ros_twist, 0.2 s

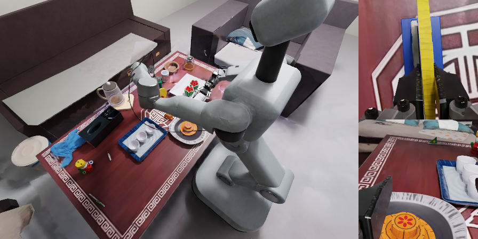R 319 -92 213, -3 99 -10, 99 5 13, 67. L 626 -3 148, -2 -33 -94, -100 4 0, 8. Camera -49 535 1035, 36 -43 -83, -76 -65 0

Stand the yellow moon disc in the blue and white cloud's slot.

right_twist: {linear: {x: 0.000, y: 0.000, z: 0.000}, angular: {x: 0.00, y: 0.00, z: 0.00}}
right_gripper: {position: 0.068}
left_twist: {linear: {x: -0.001, y: -0.002, z: -0.017}, angular: {x: 0.00, y: 0.00, z: 0.00}}
left_gripper: {position: 0.000}
